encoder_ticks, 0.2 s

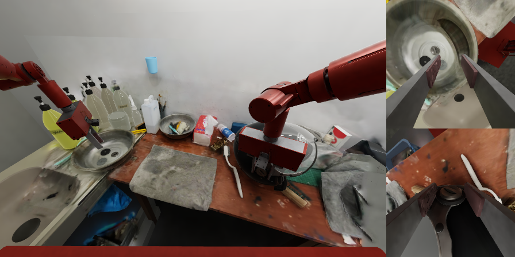R joints 56 115 -63 -89 -6 -56 78, 388 -246 130, 2 -17 -99, 63 77 -12, 47. L joints -59 87 118 -87 -23 -68 -82, 519 404 144, 3 -17 -98, -89 -45 5, 35. Torso joints 550. Base. Head 0 38. Camera 108 0 541, 79 0 -61, 0 -100 0
2689,3355,1333,1040,1977,1415,2939,47,1376,3037,3389,1061,1788,1269,1115,35,550,0,0,2048,2048,2480

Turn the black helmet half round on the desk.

2619,3349,1362,1148,1926,1336,3126,25,1376,3037,3389,1061,1788,1269,1115,35,550,0,0,2048,2048,2478
